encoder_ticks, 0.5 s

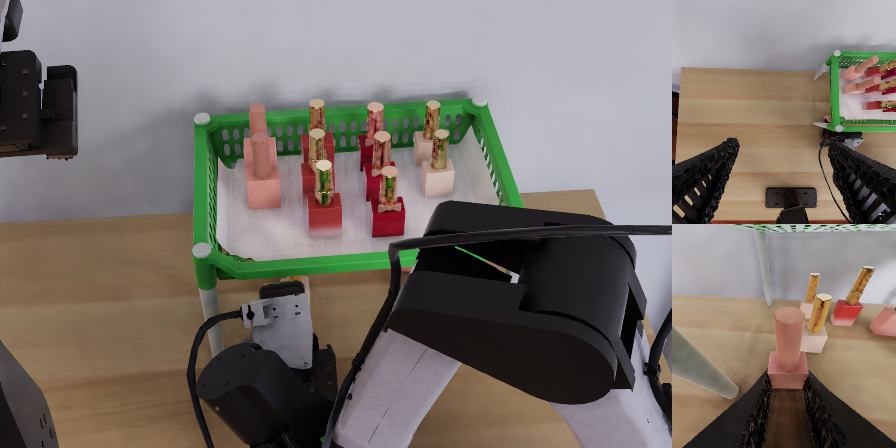R joints 65 119 44 40 52 30, 301 84 21, 93 10 -34, 10 -99 0, 32. L joints 12 78 99 -83 7 9, 283 273 300, 47 -1 -88, 1 -100 2, 94. Camera -250 64 742, 70 -6 -71, -8 -100 0
2785,3404,2550,2503,2645,2390,32,2186,2934,3173,1104,2127,2155,94

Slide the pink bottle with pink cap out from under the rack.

2859,3341,2491,2401,2735,2494,26,2186,2934,3173,1104,2127,2155,94
